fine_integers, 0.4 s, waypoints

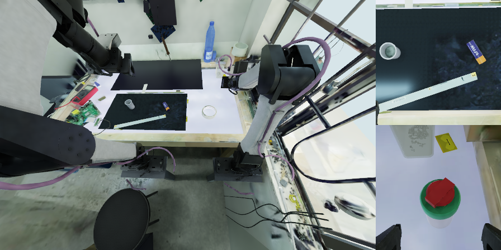R 522 -244 68, 81 -3 -58, -4 -100 0, 58. L 279 265 301, 47 -1 -88, -1 -100 0, 90. Camera -88 -11 546, 50 4 -87, 4 -100 -3
52210,-24359,6834,27789,-526,14260,5826,27880,26519,30080,30432,-202,7518,8960

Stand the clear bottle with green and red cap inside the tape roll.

55105,-24320,2356,27793,-529,14257,5282,27878,26514,30080,30429,-203,7517,8960
